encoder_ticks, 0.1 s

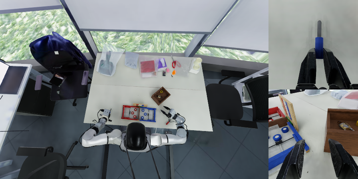R joints -15 -85 58 20 92 -46 63, 251 -242 93, 59 78 -23, 79 -61 -2, 38. L joints -56 122 -101 -39 -86 1 6, 183 257 38, 55 -13 -83, -24 -97 -1, 13. Camera 70 26 1122, 32 0 -95, 5 -100 1
1875,1076,2708,2280,3094,1524,2763,38,1409,3439,904,1608,1066,2062,2118,13

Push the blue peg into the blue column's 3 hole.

1875,1076,2708,2280,3094,1524,2763,39,1357,3419,1028,1569,1049,2226,2108,0
